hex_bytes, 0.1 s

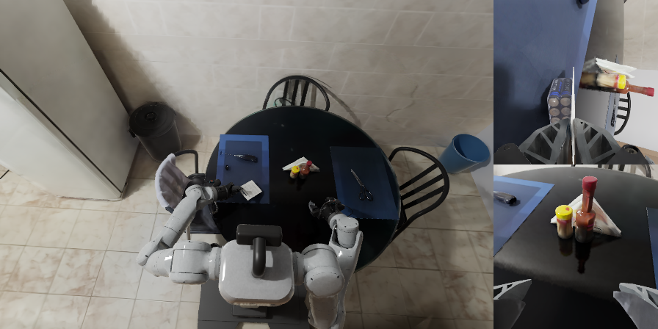R 358 1164 481, -17 61 78, 98 -1 22, 79. L -18 1246 582, 81 44 38, 40 -90 19, 1. Camera 1320, 1 86 51, 100 -1 0

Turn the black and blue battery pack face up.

8008008008008008000007F77EE802800800800FEB
